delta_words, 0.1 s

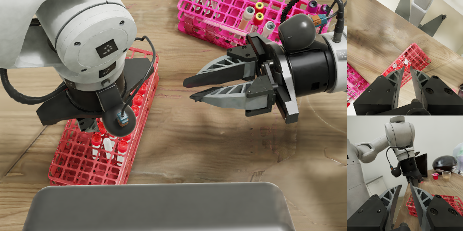R 35 599 331, -97 0 -23, -22 29 93, 27. L -83 697 327, 0 100 0, -86 0 -51, 20. Camera 842, 1 90 44, 100 -1 0

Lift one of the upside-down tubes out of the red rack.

R right 0 tipaway 0 close 1 L left 3 down 14 away 2 tipaway 0 open 1
